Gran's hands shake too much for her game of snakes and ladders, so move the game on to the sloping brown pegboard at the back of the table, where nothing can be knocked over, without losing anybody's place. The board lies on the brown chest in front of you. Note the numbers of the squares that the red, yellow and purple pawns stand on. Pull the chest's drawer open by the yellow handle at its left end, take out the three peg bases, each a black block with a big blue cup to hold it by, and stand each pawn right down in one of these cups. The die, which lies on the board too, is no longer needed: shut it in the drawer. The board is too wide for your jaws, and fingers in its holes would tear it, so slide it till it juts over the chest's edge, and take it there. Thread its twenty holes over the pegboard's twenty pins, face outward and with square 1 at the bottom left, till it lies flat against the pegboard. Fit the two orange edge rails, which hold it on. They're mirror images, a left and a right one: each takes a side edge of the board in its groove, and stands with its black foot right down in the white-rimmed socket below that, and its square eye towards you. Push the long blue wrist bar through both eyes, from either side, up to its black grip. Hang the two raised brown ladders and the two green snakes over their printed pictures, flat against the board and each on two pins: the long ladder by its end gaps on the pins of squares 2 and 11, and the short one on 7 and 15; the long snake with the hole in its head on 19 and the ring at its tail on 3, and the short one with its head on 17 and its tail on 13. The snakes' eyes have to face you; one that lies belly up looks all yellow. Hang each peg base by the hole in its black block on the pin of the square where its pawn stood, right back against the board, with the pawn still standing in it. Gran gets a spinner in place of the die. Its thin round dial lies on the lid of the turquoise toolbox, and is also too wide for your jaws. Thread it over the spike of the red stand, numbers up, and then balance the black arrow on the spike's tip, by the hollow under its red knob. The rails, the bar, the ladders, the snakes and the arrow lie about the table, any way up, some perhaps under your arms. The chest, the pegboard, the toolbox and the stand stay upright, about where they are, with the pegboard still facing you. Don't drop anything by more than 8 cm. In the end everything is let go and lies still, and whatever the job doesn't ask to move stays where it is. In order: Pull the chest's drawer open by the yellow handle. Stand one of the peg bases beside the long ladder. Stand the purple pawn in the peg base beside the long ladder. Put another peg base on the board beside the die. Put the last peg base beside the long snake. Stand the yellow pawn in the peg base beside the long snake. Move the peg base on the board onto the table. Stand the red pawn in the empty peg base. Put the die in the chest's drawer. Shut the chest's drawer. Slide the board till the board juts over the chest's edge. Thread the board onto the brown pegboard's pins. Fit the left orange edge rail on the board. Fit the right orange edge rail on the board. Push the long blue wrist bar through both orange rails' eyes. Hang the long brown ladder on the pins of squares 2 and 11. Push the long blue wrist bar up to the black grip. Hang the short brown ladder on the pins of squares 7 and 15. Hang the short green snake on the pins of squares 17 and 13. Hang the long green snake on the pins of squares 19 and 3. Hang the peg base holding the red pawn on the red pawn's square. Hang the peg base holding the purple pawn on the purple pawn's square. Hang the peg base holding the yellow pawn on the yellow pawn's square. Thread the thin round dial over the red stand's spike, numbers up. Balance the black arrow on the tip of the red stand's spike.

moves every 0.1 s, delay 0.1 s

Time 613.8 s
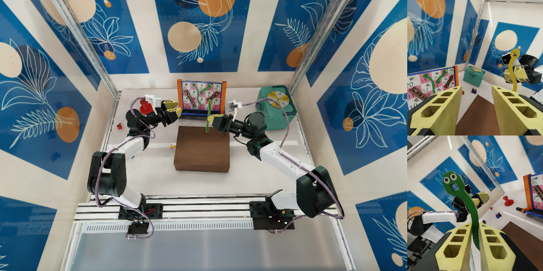C560 R502665372408495538525567570009 L471668390588487545540470413047

R498498534502515497492 L482524536499488506500
R498497537502517496491 L478528541499487507500
R498498530502514497492 L483523534499489506500
R498499530502515497491 L483526532499490506500
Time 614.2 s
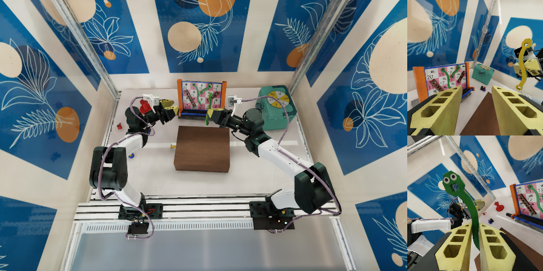C560 R502665380413496550535566566009 L466675398584492553549470418047

R498499532502516496491 L482528532499490506500
R498499536502517495491 L479533536498489507500
R499498529502514496491 L483527530498491506500
R499500529502514496491 L484529528498492507500
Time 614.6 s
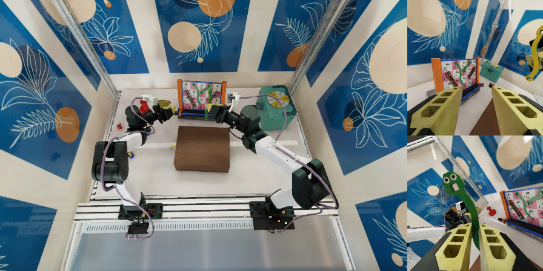C560 R502664386419498559544565562009 L461682404580497559556470423047

R499501530502516495491 L484531528498492507500
R498501534502517494491 L481539531497491508500
R498502538502521492491 L481546530495492508500
R499503542502524491492 L483547528495493508500
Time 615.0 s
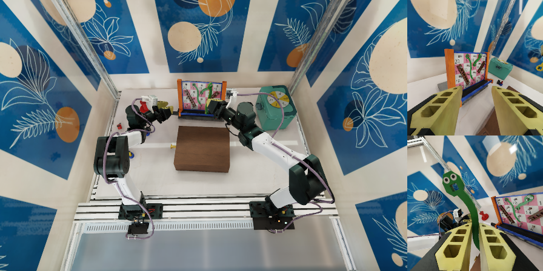C560 R503664394429501571556562555009 L456693410576504565563470428047

R499507542502525489491 L488532521497495507500
R501511542501526487491 L493518515499496505500
R502514539501527486492 L496507512501498504500
R501515537500527485491 L498504511502498503500
